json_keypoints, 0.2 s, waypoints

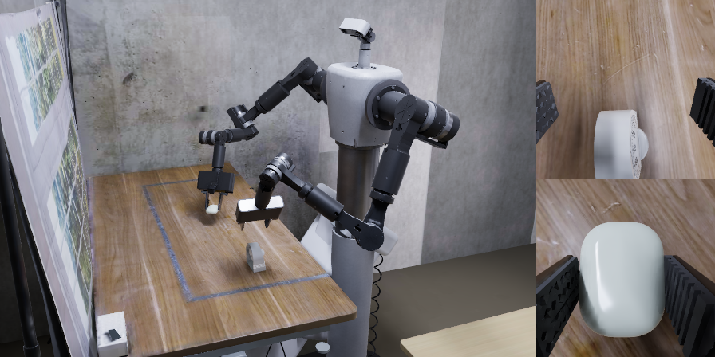R 548 -170 72, 25 39 -89, 84 -54 0, 45. L 492 184 142, -4 -60 -80, -100 6 0, 79. Camera 988 1677 882, -32 -88 -34, -94 34 0
{"right": {"points": [517.8, -216.6, 179.0, 520.5, -152.7, 72.3, 575.2, -187.8, 72.5]}, "left": {"points": [496.5, 256.1, 237.5, 442.3, 186.8, 142.0, 541.4, 180.5, 142.0]}}

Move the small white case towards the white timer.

{"right": {"points": [492.9, -167.5, 178.8, 505.7, -111.9, 72.8, 524.1, -119.7, 72.7]}, "left": {"points": [493.0, 216.7, 240.1, 436.5, 154.1, 141.2, 535.8, 143.4, 141.7]}}
